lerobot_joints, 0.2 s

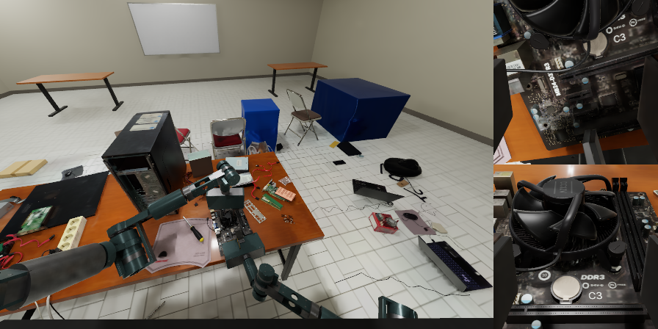R joints -83 94 30 -82 -57 44 69, 505 53 81, 88 31 -35, 33 -94 -1, 46. L joints -131 -102 148 -66 -29 99 -60, 558 91 126, -2 2 -100, 4 -100 -2, 45. Torso joints 140. Base. Camera 104 0 790, 78 0 -63, 0 -100 -1
{"right_j1.pos": -82.8, "right_j2.pos": 94.1, "right_j3.pos": 30.0, "right_j4.pos": -82.3, "right_j5.pos": -56.8, "right_j6.pos": 44.1, "right_j7.pos": 69.2, "right_grip.pos": 57, "left_j1.pos": -131.4, "left_j2.pos": -101.5, "left_j3.pos": 147.9, "left_j4.pos": -65.9, "left_j5.pos": -29.2, "left_j6.pos": 99.3, "left_j7.pos": -60.2, "left_grip.pos": 57, "t1.pos": 140.0, "forward.pos": 0.0, "left.pos": 0.0, "turn_left.pos": 0.0}

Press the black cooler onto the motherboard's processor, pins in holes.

{"right_j1.pos": -83.7, "right_j2.pos": 93.2, "right_j3.pos": 29.4, "right_j4.pos": -84.9, "right_j5.pos": -56.2, "right_j6.pos": 45.3, "right_j7.pos": 68.2, "right_grip.pos": 61, "left_j1.pos": -131.1, "left_j2.pos": -100.3, "left_j3.pos": 147.8, "left_j4.pos": -69.3, "left_j5.pos": -29.5, "left_j6.pos": 101.2, "left_j7.pos": -61.0, "left_grip.pos": 61, "t1.pos": 140.0, "forward.pos": 0.0, "left.pos": 0.0, "turn_left.pos": 0.0}
